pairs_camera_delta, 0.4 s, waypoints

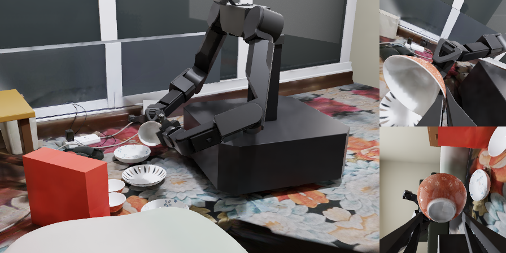R -162 4 1841, 4 39 -92, -8 92 38, 61. L -110 8 1782, -40 -22 89, 82 -51 24, 3. Base. Camera 895, 0 -94 -34

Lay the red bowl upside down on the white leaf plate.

R: position x=+1 y=+3 z=-9 grip=+1 | L: rotation rx=+0.0 ry=+0.1 rz=-0.1 grip=-3 | base forward=+0 left=+0 turn_left=+0.0
